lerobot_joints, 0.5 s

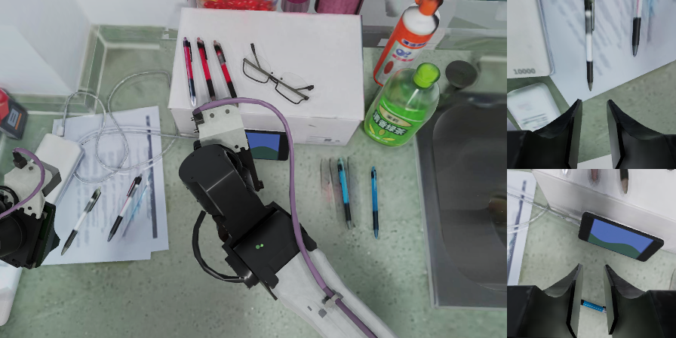R joints 45 117 95 -14 24 12, 433 44 153, 80 24 -55, 33 -94 6, 23. L joints 10 80 56 -42 13 27, 291 337 101, 42 -15 -89, -34 -94 0, 27. Camera 220 -15 760, 31 2 -95, 8 -100 0
{"right_j1.pos": 45.3, "right_j2.pos": 116.8, "right_j3.pos": 94.6, "right_j4.pos": -14.4, "right_j5.pos": 23.6, "right_j6.pos": 12.5, "right_grip.pos": 26, "left_j1.pos": 9.8, "left_j2.pos": 80.1, "left_j3.pos": 55.9, "left_j4.pos": -42.3, "left_j5.pos": 13.0, "left_j6.pos": 27.0, "left_grip.pos": 31}

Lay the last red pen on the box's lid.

{"right_j1.pos": 45.6, "right_j2.pos": 112.3, "right_j3.pos": 94.9, "right_j4.pos": -11.0, "right_j5.pos": 25.5, "right_j6.pos": 12.9, "right_grip.pos": 27, "left_j1.pos": 9.8, "left_j2.pos": 80.1, "left_j3.pos": 55.9, "left_j4.pos": -42.3, "left_j5.pos": 13.0, "left_j6.pos": 27.0, "left_grip.pos": 32}
